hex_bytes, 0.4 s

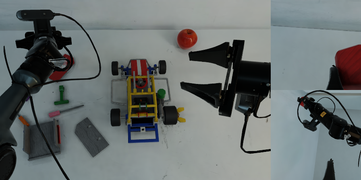R 106 334 250, -89 29 36, -33 15 -93, 60. L -282 493 503, -37 51 78, 93 22 30, 45. Camera 684, 0 85 53, 100 0 0

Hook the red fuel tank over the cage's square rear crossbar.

8008008008008008006949C190662167C9CCABEFFF
